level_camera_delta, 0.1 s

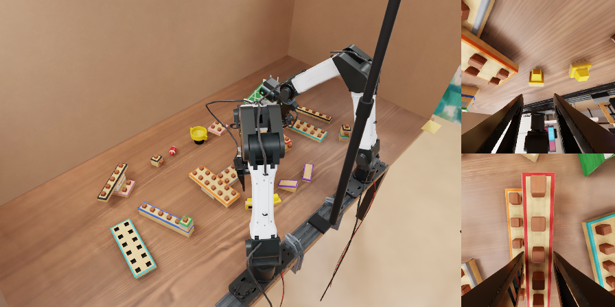R 171 874 1013, -14 97 21, 83 0 56, 42. L 65 835 691, 4 91 -41, 99 0 11, 45. Camera 912, 0 70 71, 100 0 0

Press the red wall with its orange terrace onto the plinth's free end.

R500500500500500500499 L499514496497506499501
